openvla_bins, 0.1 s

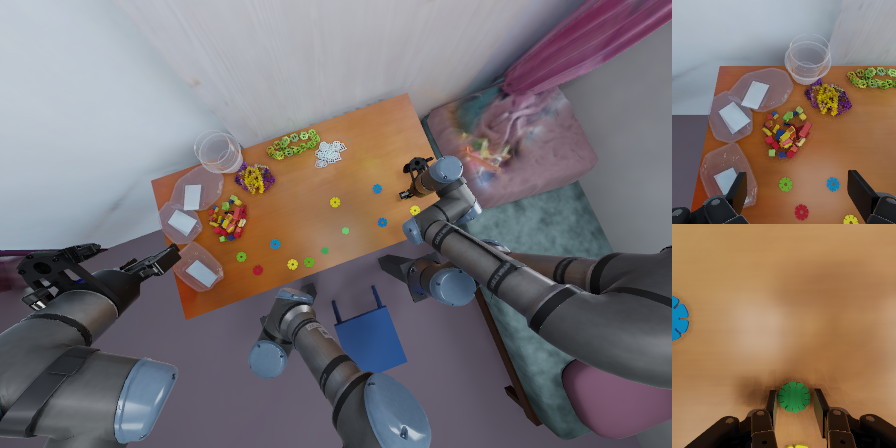R 310 -121 891, 1 10 99, 94 -35 3, 37. L -397 67 467, -17 -36 92, 93 -35 4, 88. Camera 890, -1 -10 -100

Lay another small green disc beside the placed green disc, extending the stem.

128 128 128 128 128 128 71 128 128 128 128 128 128 255
